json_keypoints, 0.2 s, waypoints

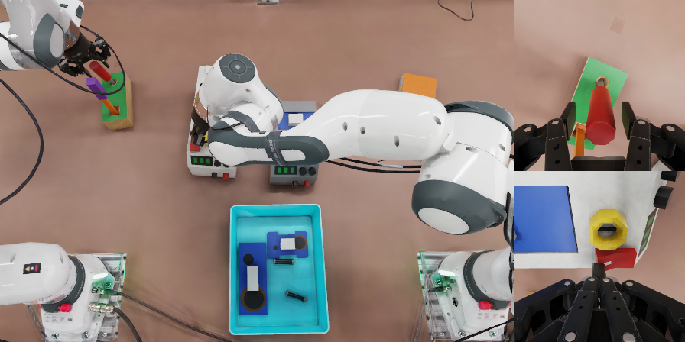R 381 208 150, 4 41 -91, -100 9 0, 0. L 585 497 158, 13 -4 -99, 52 -85 10, 53. Camera -38 27 1054, 32 1 -95, -1 -100 -1
{"right": {"points": [376.5, 159.2, 259.7, 391.3, 206.9, 150.2, 371.4, 208.8, 150.1]}, "left": {"points": [569.0, 501.9, 276.7, 603.5, 466.3, 161.6, 565.9, 528.0, 154.1]}}

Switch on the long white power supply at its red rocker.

{"right": {"points": [375.0, 158.3, 252.8, 389.2, 206.2, 143.2, 369.3, 207.9, 143.2]}, "left": {"points": [569.0, 501.9, 276.7, 603.4, 466.5, 161.5, 566.1, 527.7, 154.1]}}
